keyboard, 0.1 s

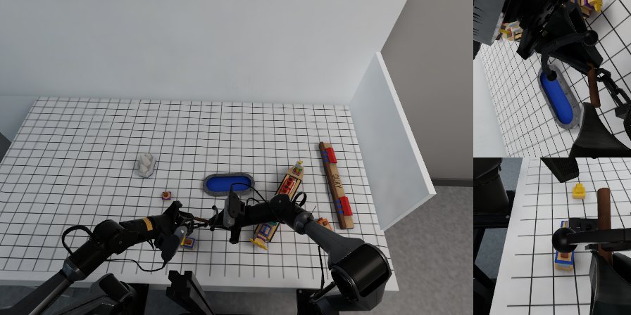R -54 830 298, -86 51 -3, 3 11 99, 8. L -126 780 284, 63 68 37, -43 71 -56, 29. Camera 988, 1 84 54, 100 -2 0

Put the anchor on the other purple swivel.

R> x8 L> x1
